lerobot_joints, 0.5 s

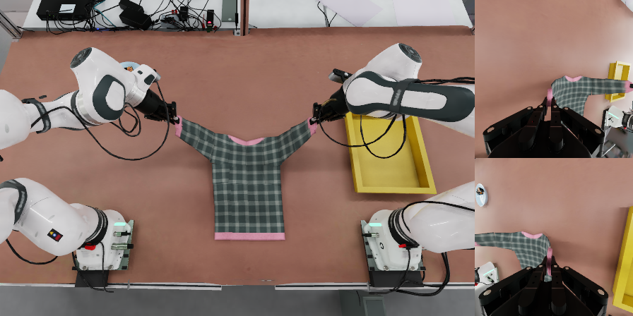R joints 27 -17 5 -152 38 142 2, 348 -239 222, -1 41 -91, 1 -91 -41, 11. L joints -33 -19 2 -155 -37 144 -4, 350 251 228, 1 -44 -90, 2 -90 44, 11. Camera -101 26 1038, 36 1 -93, 0 -100 -1
{"right_j1.pos": 27.2, "right_j2.pos": -17.1, "right_j3.pos": 4.8, "right_j4.pos": -152.4, "right_j5.pos": 37.5, "right_j6.pos": 141.8, "right_j7.pos": 2.5, "right_grip.pos": 13, "left_j1.pos": -33.4, "left_j2.pos": -19.0, "left_j3.pos": 2.1, "left_j4.pos": -155.0, "left_j5.pos": -36.6, "left_j6.pos": 144.3, "left_j7.pos": -4.3, "left_grip.pos": 13}

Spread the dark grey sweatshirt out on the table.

{"right_j1.pos": 27.2, "right_j2.pos": -1.7, "right_j3.pos": 2.0, "right_j4.pos": -144.3, "right_j5.pos": 45.3, "right_j6.pos": 147.3, "right_j7.pos": -9.2, "right_grip.pos": 0, "left_j1.pos": -35.1, "left_j2.pos": -2.1, "left_j3.pos": 4.7, "left_j4.pos": -146.1, "left_j5.pos": -45.1, "left_j6.pos": 149.0, "left_j7.pos": 7.4, "left_grip.pos": 0}
